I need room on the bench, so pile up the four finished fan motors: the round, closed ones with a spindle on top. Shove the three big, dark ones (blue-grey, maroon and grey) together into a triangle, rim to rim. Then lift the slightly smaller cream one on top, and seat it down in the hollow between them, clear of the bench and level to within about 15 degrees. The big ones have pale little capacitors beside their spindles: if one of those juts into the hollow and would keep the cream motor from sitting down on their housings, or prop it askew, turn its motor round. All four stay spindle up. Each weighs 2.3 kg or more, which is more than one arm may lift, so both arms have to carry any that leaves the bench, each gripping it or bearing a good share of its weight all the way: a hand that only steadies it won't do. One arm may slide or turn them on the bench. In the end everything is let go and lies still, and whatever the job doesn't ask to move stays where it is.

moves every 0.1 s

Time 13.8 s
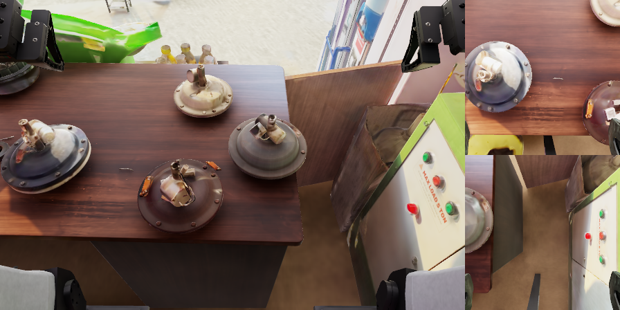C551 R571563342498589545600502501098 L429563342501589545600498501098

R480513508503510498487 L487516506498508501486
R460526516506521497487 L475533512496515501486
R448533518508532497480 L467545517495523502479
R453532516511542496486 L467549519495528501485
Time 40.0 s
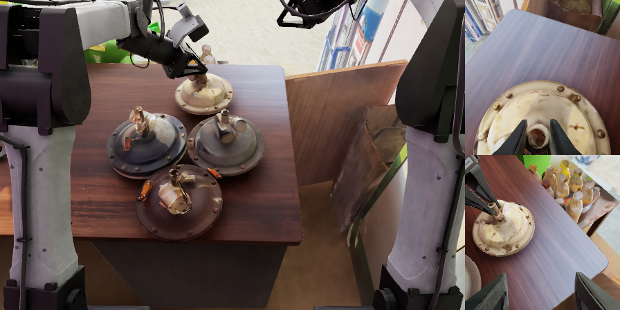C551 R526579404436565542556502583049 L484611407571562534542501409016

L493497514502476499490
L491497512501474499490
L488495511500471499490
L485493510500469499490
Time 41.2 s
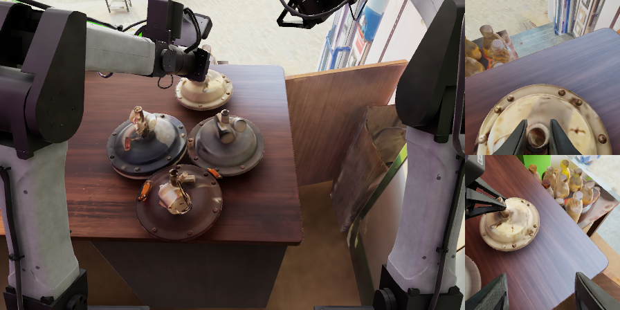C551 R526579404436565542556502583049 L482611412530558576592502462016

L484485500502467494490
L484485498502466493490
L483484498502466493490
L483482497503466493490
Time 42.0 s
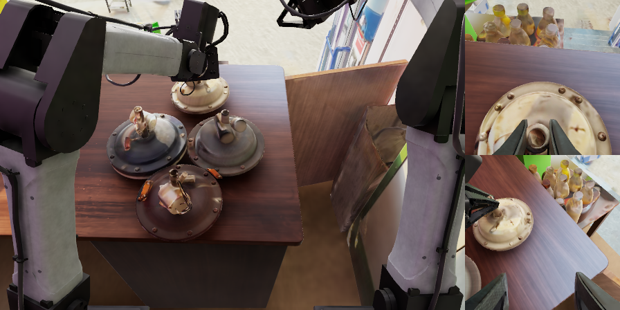C551 R526579404436565542556502583049 L478611409491561579599499512016

L500478508507482496490
L500477510508486497490
L500477510509490497490
L501477510509492497490
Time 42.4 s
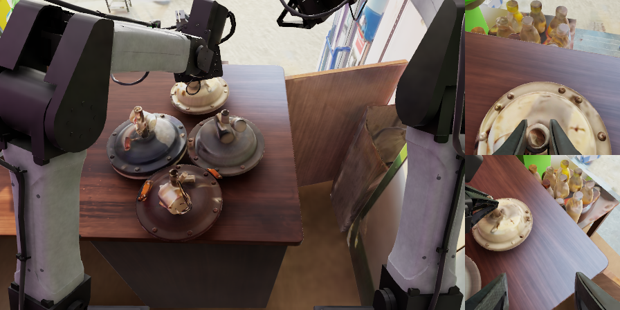C551 R526579404436565542556502583049 L478611409485562577598498520016

L501477509508494498490
L500500500500500500490
hold
hold
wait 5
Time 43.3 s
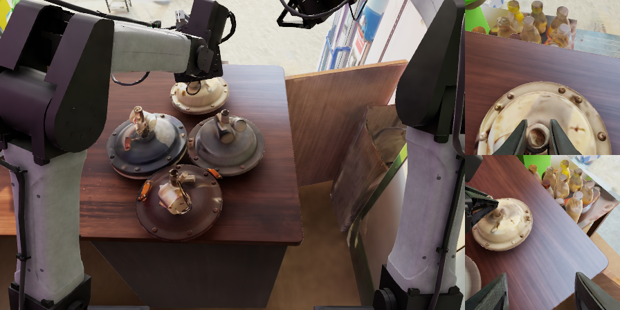C551 R526579404436565542556502583049 L478611409485562577598498521016

L500500500500500500523
L500500500500500500523
L498499500500499501518
L496499501
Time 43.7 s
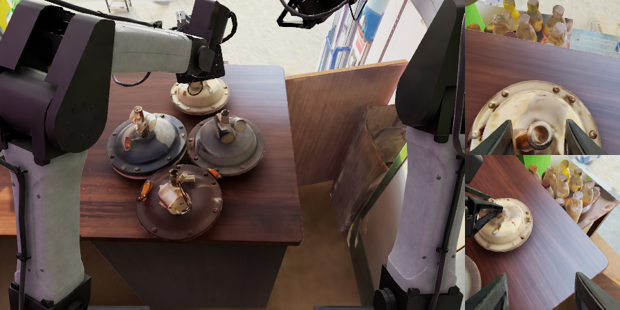C551 R526579404436565542556502583049 L479610409487562577598496521037

L496499501
L496500500
R482511499502497505500 L497468499
R464521498505494510500 L498435499
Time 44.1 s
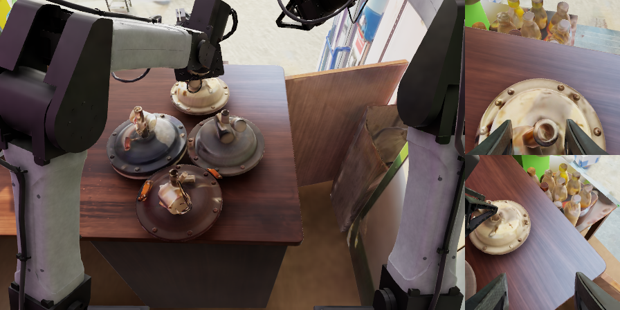C551 R525581406435562544555499583049 L478608408484565574598500522038

R451529494505492514495 L497441500505513498500
R440528487503491517495 L494462499510525494500
R439525485502490518494 L488502490504535497505
R442523486501491518500 L487536484497541501505
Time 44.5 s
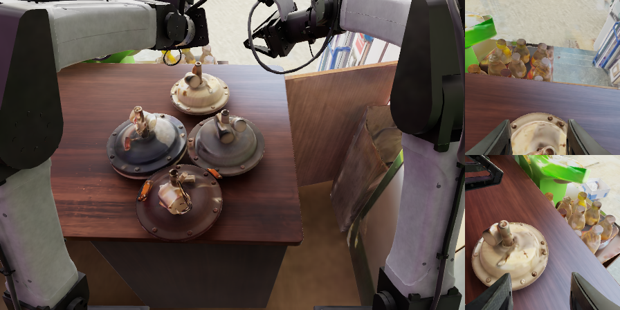C551 R507592405422545543546496589042 L474590409502553585599491503041

R444523487500491518495 L495545482495546501505
R444530488499490518500 L502537480498549499500
R463532490494493512500 L505525479501550497500
R481536492487497505500 L506520478503551495500
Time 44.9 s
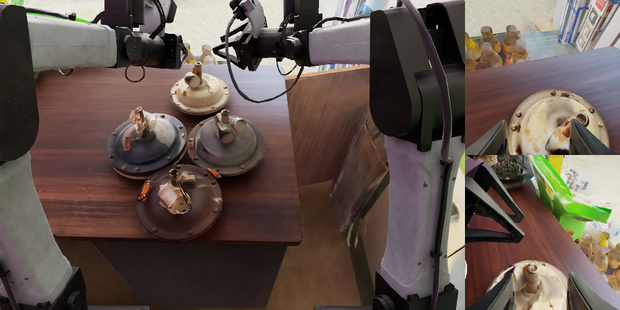C551 R491595403412528538538495592038 L468600407535555576593489465044

R495524497489500502500 L506521476504551494506
R498513501494501502500 L506528476504551494506
R498512501495501501500 L505532477503551493505
R499513501496501501500 L504525479507551492500
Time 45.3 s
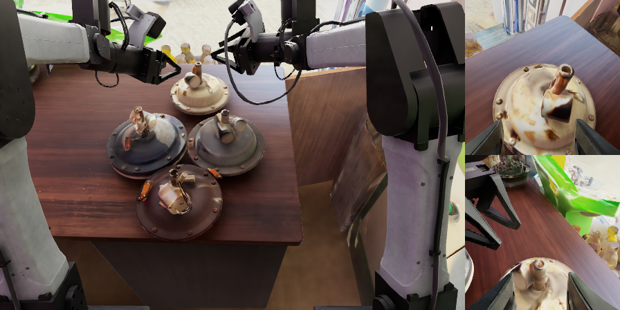C551 R491597402411528537538499593038 L465607401566554552569482430051

R499513501496500500500 L505511486510538492500
R499512501497500500500 L508501492513525493500
R499507500 L509499494509515494500
L506503495504509495500
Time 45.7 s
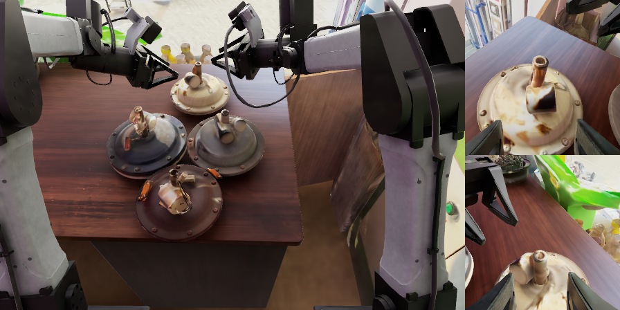C551 R491600402411529536538503592038 L466606399578548540551487415051

L504507495501506495500
L503510496499504496500
L502510496498503496500
L500508498498502497500
